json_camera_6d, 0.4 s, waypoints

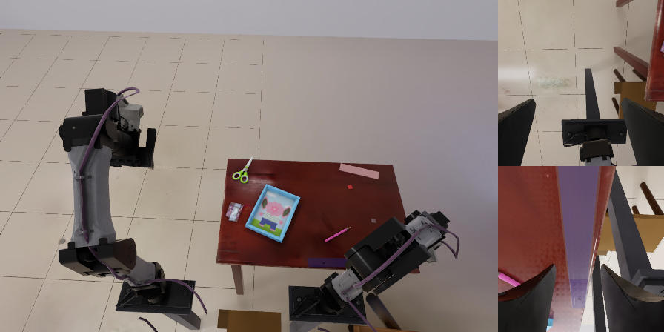R 406 294 925, 1 57 82, 1 82 -57, 45. L -310 -8 798, 2 10 99, 100 7 -3, 87. Camera 974, -1 -56 -83
{"right": {"position": [0.406, 0.294, 0.925], "rotation": [1.000, -0.010, -0.002, 0.007, 0.822, -0.570], "gripper": 0.045}, "left": {"position": [-0.310, -0.008, 0.798], "rotation": [0.068, -0.993, 0.098, 0.998, 0.065, -0.026], "gripper": 0.087}}

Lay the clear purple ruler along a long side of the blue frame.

{"right": {"position": [0.405, 0.309, 0.952], "rotation": [1.000, 0.005, 0.004, -0.002, 0.820, -0.573], "gripper": 0.046}, "left": {"position": [-0.310, -0.008, 0.798], "rotation": [0.068, -0.993, 0.097, 0.998, 0.065, -0.027], "gripper": 0.087}}
